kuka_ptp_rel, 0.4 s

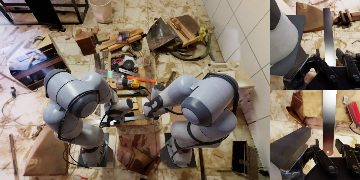R joints -13 -2 52 -171 21 158 104, 204 -140 9, -20 -1 -98, 98 8 -20, 47. L joints -10 3 -30 -170 36 131 9, 157 273 17, -13 67 -73, 99 13 -5, 48. Camera -164 11 1118, 48 0 -88, 0 -100 0

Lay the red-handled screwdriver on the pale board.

R: PTP_REL {A1 3.83, A2 -5.59, A3 -2.60, A4 0.10, A5 4.37, A6 -5.25, A7 -3.19}
R: GRIP(47.0)
L: PTP_REL {A1 -0.69, A2 -5.87, A3 2.56, A4 3.50, A5 -4.37, A6 -4.70, A7 9.01}
L: GRIP(47.0)
